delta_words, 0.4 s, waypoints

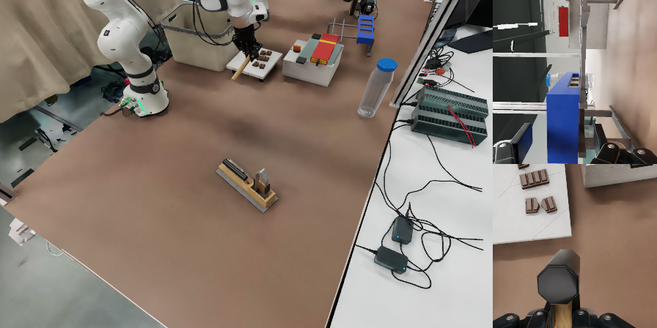R -5 635 1013, 14 97 22, 83 1 -56, 19. L 658 754 1562, -29 -1 -96, -2 100 -1, 65. Camera 851, -3 81 59, 100 3 0

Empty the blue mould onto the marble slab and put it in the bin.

R right 0 tipaway 0 close 18 L left 12 up 1 near 29 tipaway 0 close 1
